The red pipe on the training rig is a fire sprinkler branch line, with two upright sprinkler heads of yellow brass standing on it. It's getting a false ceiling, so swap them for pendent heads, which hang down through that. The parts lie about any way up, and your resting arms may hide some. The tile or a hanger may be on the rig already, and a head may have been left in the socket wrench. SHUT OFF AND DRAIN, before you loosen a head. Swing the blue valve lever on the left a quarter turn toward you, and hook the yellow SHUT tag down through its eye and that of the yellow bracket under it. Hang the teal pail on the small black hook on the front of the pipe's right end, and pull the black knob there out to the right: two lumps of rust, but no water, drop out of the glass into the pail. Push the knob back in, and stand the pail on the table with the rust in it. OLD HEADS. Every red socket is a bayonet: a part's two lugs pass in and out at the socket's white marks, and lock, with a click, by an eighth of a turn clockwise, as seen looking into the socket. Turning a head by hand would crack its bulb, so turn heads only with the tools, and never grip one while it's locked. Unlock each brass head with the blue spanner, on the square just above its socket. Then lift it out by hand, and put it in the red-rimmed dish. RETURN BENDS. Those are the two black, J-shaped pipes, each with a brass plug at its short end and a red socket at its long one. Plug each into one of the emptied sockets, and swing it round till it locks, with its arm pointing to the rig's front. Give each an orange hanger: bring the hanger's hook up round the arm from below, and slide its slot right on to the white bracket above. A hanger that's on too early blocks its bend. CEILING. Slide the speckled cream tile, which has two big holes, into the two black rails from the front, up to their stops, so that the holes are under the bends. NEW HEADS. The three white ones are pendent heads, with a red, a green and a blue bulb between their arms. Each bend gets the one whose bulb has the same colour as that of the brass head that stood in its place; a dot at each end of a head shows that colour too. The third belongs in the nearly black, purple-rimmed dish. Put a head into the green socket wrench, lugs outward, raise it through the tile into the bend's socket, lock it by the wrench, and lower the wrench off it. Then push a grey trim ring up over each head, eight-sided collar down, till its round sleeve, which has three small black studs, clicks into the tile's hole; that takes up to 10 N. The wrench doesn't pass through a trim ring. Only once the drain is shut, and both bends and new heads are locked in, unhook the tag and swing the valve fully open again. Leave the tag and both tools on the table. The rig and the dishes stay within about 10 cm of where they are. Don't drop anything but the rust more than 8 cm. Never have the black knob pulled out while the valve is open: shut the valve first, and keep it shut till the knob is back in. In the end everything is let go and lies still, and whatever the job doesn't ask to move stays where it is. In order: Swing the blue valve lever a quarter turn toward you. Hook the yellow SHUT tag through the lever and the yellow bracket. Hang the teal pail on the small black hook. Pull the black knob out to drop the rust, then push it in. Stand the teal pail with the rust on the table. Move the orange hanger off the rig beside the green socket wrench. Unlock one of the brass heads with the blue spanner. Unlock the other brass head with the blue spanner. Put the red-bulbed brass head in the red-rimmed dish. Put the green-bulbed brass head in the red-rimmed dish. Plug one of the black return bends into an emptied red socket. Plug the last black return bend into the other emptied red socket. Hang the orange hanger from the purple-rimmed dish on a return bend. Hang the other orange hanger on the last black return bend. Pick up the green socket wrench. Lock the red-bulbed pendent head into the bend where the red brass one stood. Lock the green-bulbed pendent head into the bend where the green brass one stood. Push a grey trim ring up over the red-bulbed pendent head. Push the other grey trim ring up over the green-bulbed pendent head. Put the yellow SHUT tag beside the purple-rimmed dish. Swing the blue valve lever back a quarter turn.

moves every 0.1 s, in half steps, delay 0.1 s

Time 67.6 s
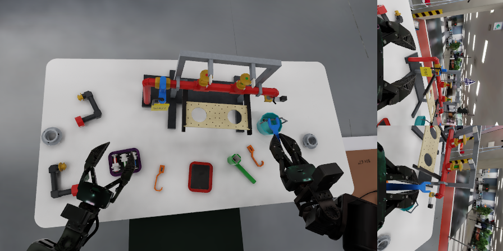C573 R595663286490546588599494514014e670627180 L481667279537510592593501462065e432616152

R379460475494500519490
R385466494495502515490
R386472513496502511490
R394482543497506504490
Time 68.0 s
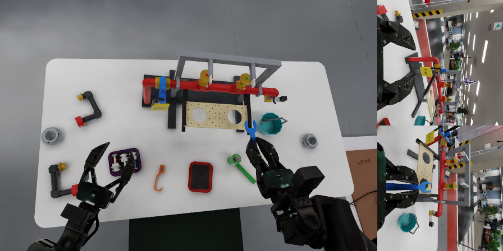C573 R572657282488549586599505511014e651644188 L481667279537510592593501462065e432616152

R396488562498508500490
R398492574498510498490e351526575
R401496579497510493490e356508570
R413500569497508495490
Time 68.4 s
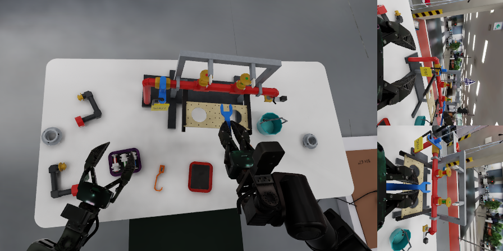C573 R553655295495551586600504504014e624653203 L481667279537510592593501462065e432616152

R425496561499508496490
R449500543499506496490
R462498529
R483500515
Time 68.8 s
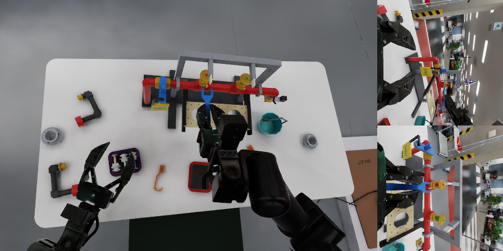C573 R540655306501552585600501498014e606650212 L481667279537510592593501462065e432616152

R489498504e499492514
R494498499e504494511
R500500500
hold
